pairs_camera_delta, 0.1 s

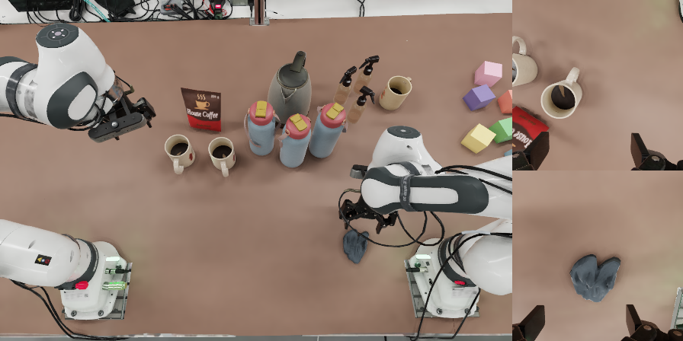R 311 174 940, -5 75 66, 99 13 -6, 86. L -337 -109 878, 2 35 93, -92 38 -13, 85. Camera 1036, -2 -36 -93

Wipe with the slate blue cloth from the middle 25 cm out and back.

R: position x=+6 y=+0 z=-8 rotation rx=+1.5 ry=+0.9 rz=+0.7 grip=-1 | L: position x=+0 y=+0 z=+0 grip=+1
